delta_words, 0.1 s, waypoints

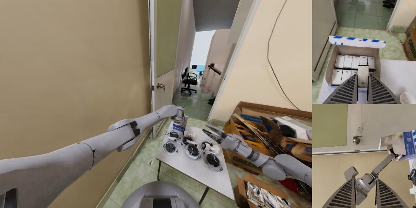R 363 476 462, -70 -11 71, -13 99 2, 43. L 240 568 626, 33 74 58, 91 -9 -41, 20. Base. Camera 687, 0 50 86, 100 1 0

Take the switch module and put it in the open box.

R down 1 tipright 1 open 2 L left 5 up 3 away 1 tipleft 1 close 12 B500500500
